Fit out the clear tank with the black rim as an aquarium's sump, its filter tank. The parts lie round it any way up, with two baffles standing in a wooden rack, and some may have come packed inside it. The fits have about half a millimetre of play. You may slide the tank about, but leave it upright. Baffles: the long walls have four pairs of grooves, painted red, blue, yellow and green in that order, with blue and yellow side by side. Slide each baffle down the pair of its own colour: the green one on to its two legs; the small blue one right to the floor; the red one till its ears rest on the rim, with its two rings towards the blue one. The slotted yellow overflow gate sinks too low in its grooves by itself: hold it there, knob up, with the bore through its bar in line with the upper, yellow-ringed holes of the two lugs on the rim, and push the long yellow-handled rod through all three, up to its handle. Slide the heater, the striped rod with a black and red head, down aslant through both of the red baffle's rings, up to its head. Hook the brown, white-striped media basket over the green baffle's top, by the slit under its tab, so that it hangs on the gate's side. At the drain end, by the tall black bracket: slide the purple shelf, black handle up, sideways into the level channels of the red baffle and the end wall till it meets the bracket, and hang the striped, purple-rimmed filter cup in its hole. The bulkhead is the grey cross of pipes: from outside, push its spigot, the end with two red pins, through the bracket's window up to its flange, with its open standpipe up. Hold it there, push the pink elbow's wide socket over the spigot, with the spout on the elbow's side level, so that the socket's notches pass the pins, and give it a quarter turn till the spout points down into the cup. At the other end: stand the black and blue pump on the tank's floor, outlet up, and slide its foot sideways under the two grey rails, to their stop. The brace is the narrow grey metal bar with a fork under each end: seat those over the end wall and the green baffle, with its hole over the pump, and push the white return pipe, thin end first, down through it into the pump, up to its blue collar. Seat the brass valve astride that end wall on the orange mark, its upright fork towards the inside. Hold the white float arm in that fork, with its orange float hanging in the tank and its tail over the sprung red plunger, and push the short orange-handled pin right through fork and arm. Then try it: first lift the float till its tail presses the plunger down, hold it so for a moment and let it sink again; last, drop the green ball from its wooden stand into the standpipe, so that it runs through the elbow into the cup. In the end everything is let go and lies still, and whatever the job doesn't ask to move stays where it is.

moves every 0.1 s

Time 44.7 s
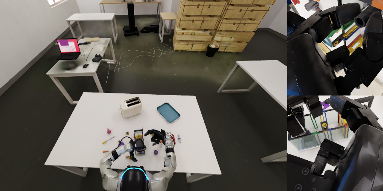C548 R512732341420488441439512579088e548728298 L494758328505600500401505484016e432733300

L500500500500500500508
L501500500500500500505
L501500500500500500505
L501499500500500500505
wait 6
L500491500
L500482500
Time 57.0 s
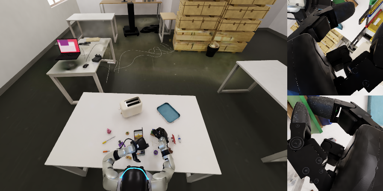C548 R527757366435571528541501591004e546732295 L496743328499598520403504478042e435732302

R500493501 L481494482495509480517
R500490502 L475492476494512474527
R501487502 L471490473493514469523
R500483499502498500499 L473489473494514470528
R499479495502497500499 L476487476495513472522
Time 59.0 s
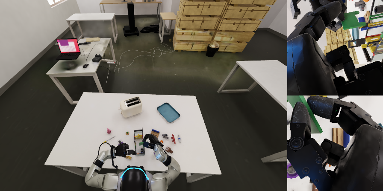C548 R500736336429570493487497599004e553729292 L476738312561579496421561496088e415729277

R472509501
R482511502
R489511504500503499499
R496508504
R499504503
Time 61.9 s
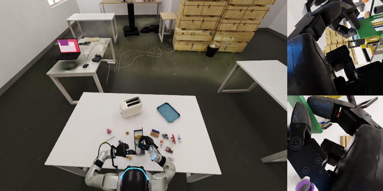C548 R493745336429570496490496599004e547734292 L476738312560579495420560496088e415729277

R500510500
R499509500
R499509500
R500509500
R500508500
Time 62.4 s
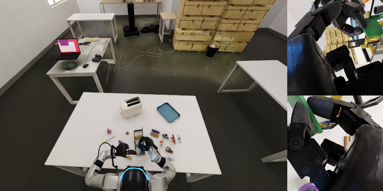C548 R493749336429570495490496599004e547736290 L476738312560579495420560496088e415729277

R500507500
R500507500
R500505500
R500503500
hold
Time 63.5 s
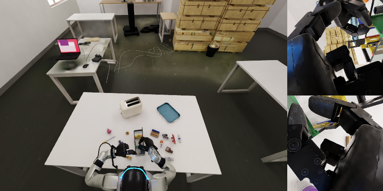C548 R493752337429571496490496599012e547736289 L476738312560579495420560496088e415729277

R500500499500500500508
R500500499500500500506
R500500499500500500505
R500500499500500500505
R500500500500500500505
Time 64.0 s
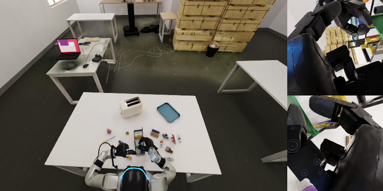C548 R493752336430571496490495599015e547736289 L476738312560579495420560496088e415729277

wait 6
R500492500
R500483500
R509474508
R518469516
R531479529499504497500
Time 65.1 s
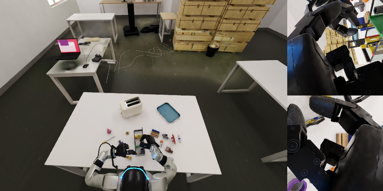C548 R498744340431572497490495599015e549732293 L476738312560579495420560496088e415729277

R540489538498508493500
R547505543496515487500
R551514545495520482500
R549521542495521480500
R547522539495521480500
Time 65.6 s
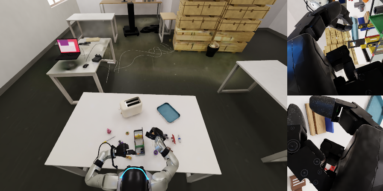C548 R517747357449586506513501599015e550723299 L476738312560579495420560496088e415729277

R540519533496518483505
R534515528496515486505
R528511522498512489505
R523508518499510491505
R517505515499508492505
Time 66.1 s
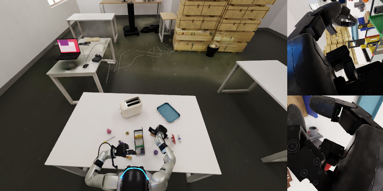C548 R530754367467594509532503595016e546721305 L476738312560579495420560496088e415729277

R515502514500507493505
R511500510500504495505
R508499507501503497505
R505497506501502497505
R503497506501501498505
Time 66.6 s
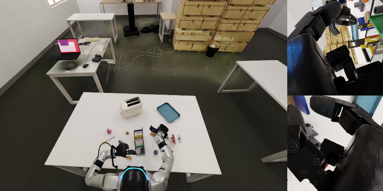C548 R534755369472596509538502592017e543720307 L476738312560579495420560496088e415729277

R503496507501501498505
R503497507501501498505
R502497507501501498505
R503497506501501497505
R502496505
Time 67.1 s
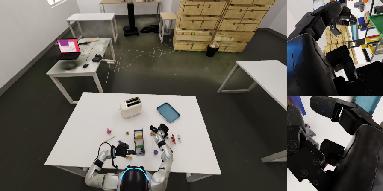C548 R535756371475596509540502592018e542719308 L476738312560579495420560496088e415729277

R501495504
R500494504
R500494504
R499494503
R500496502
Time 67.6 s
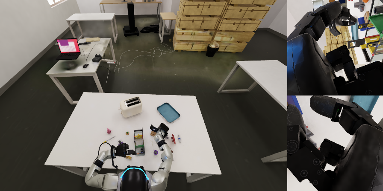C548 R535755371476597509540501592018e541719308 L476738312560579495420560496088e415729277

R500498501
R499498501
hold
hold
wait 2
R498506500
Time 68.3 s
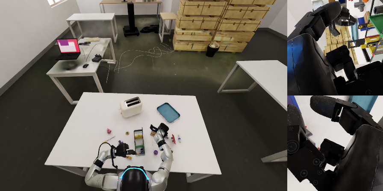C548 R535755372476597510540500592018e541719308 L476738312560579495420560496088e415729277

R496510500
R497513499500499501500
R500512498
R501511499
R500510500
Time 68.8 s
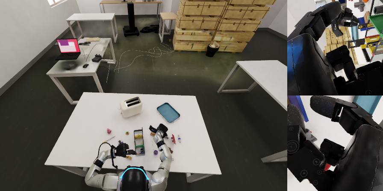C548 R533759372476596510538500592018e540721308 L476738312560579495420560496088e415729277

R500511499
R501511499
R501509499
R501506499
R502504498499500500479
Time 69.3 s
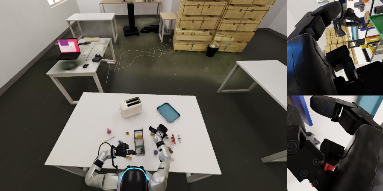C548 R533761372476596511538500592016e538722308 L476738312560580495420560496088e415729277

R502503498499500500479
R502503498499500500487
R501503498
R501503498
R502503498
R501503498
R501503499
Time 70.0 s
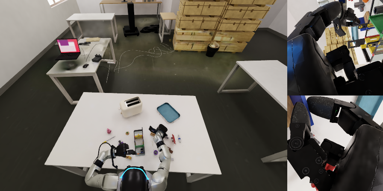C548 R533761372476596511538499593004e538722308 L476738312560580495420560496088e415729277

R501502499
R501502499
R501502498
R501502498
R501502499
R500502499
R500502499
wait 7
R500499499 L499500504496499498500
R500497500 L499499508491499496500
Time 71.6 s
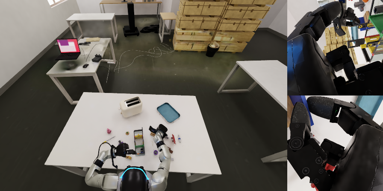C548 R533761372476596511538499593004e538722308 L476738312561579495421561496088e415729278

R501495500 L498499513483498493500
R500493501 L497499516477498491500
R499491502 L496499521470496488500
R499489504 L496499525466496486500
R499482505503500498499 L496498528463495485500
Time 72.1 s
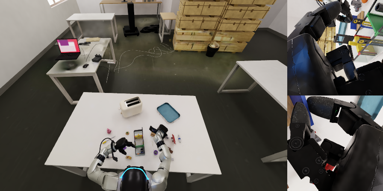C548 R534761371475597507540503592004e539721308 L475737322572562469431564468088e418728286

R499475507503501497499 L495498529462495484500
R500469510503503494499 L495499529461495484500
R501469511502505492499 L495498529462495484500
R506471505502508490499 L494498530463495485500
R510472499502510489499 L494497530463495486500
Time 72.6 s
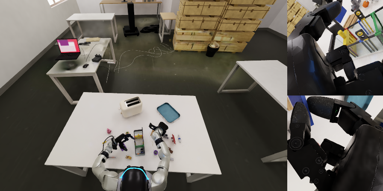C548 R535752372485599508548501588004e537716311 L473736334584521451447548430088e423730293

R505472492504505491499 L495497529464496486500
R500470488506500494499 L496497528466497486500
R486465484507491498499 L496497524472497488500
R475462481507485501499 L496497520477497491500
R466458480506480502499 L498497512487498495500
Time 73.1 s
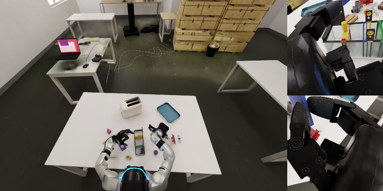C548 R535742365490599510546495589004e544713309 L471736344588486454457522412088e426730297

R460455480506477504499 L500497506494499497500
R458457482505477504499 L501497502
R458461482505477504499 L502497502
R449463482504473504499 L502497501
R441463481504470504499 L502497501
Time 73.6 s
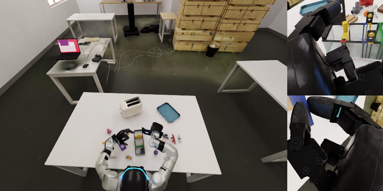C548 R516725356480598509511493599004e547705309 L471736345588481455458517411088e427731297

R443489480503474503499 L501498501
R450514479503481502499 L501498501
R467525484503490502499
R481519491505496501499
R490516496506499501499
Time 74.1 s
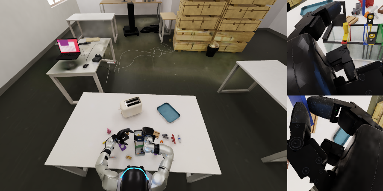C548 R500734349476597502489496599004e541711311 L472735346587481455458518411088e427730297

R489515496506500501499
R489511497506500501499
R491505500507501500499
R496502501506501500499
R495502500504500500499
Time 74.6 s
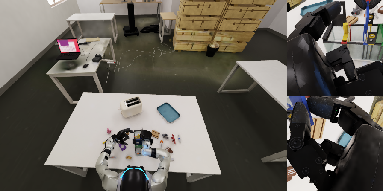C548 R497742346476597505490493599004e537722308 L472735346587481455458518411088e427730297

R495502500503499500499
R495503499
R495503499
R495504498
R496502499
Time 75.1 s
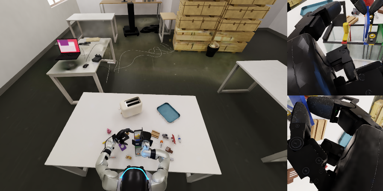C548 R496744346477597506490491599004e536725307 L472735346587481455458518411088e427730297

R496499499e498506497
R496498500e498505498
R497497500
R497496500
R497496500
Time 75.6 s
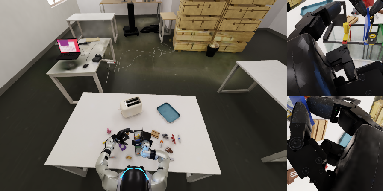C548 R496745346477597506490491599004e536726307 L472735346587481455458518411088e427730297

R497496500
R497497500
R498498501
R499498501
hold
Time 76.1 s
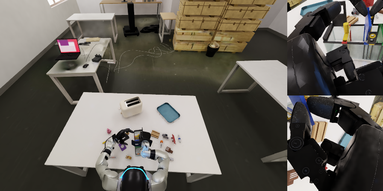C548 R495744345476597506489491599004e535726307 L472735346587481455458518411088e427730297

R501499501
hold
hold
hold
Re496513492
Re491524485
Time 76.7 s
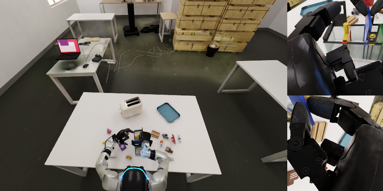C548 R494744345475597506489491599004e535728306 L472735346587481455458518411088e427730297

R503499503
R502497503
hold
R499505496497500500499
R499505496497500500499
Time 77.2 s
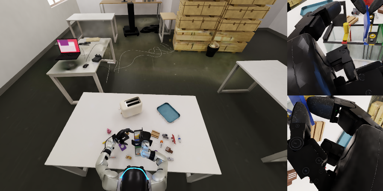C548 R495743346476597508489489599004e533731304 L472735346587481455458518411088e427730297

R500503498
R501502499
hold
hold
hold
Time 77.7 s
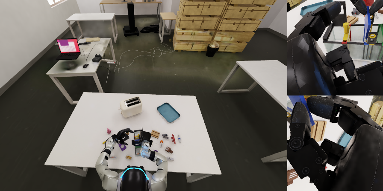C548 R495744346476597507489490599004e533732303 L472735346587481455458518411088e427730297

hold
R499502499495502504499
R497504498491505508499
R498504498492505507499
R500503499495503504499
R500502499e498504497
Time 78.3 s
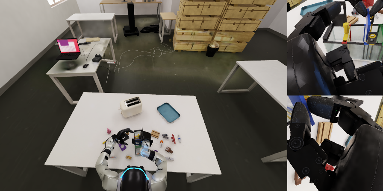C548 R494745345469595501495497600004e532732303 L472735346587481455458518411088e427730297

hold
hold
hold
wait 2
R499502500
R500505500
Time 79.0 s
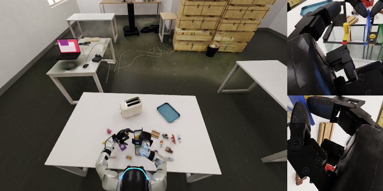C548 R494745345469595501495497600004e531734302 L472735346587481455458518411088e427730297

R500508500
R500510500
R500506500e495509492
R500503499e496507494
hold
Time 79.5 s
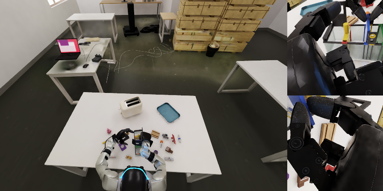C548 R494748345469595501495498600004e530736300 L472735346587481455458518411088e427730297

hold
hold
hold
hold
R500509500
R500515500
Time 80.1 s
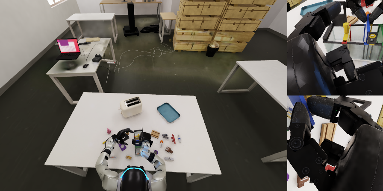C548 R495749345469595501495497600004e530737299 L472735346587481455458518411088e427730297

R499514500
R499512500
R499511500
R499510500
R499509500
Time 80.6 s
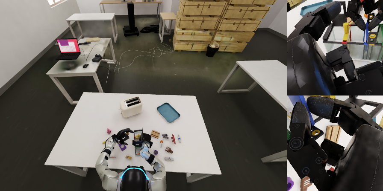C548 R495754345469595501495498600004e529740296 L472735346587481455458518411088e427730297

R499507500
R499507500
R499508500501500501499
R499508500
R499505500
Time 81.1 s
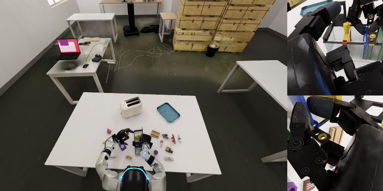C548 R495757345469595502495497600004e528741293 L472735346587481455458518411088e427730297

hold
hold
hold
R499500500500499500521
R500500500500500500521
R500500500500500500515
